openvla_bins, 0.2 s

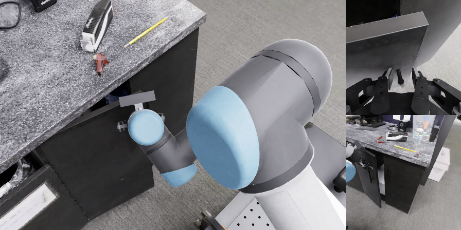R -98 18 1069, -14 -3 99, 97 -21 13, 34. Camera 798, 0 -53 -85

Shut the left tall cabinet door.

124 121 132 132 128 128 101
